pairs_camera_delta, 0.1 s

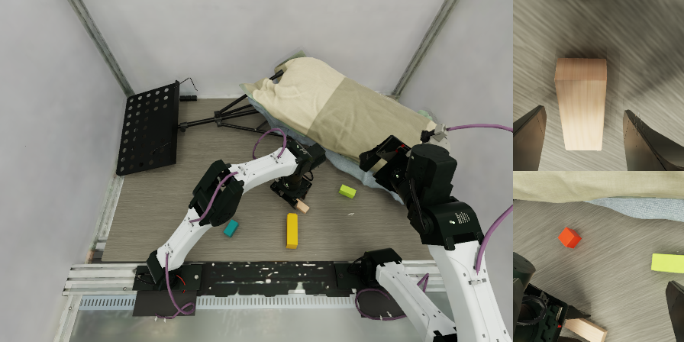R 309 -18 670, 7 -53 84, 85 48 23, 87. L 140 104 893, 2 50 87, 66 -65 36, 48. Camera 854, -3 -49 -87

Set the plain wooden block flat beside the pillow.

R: position x=+0 y=+0 z=+0 | L: position x=+2 y=+6 z=+5 rotation rx=+0.4 ry=+0.4 rz=+0.3 grip=-1
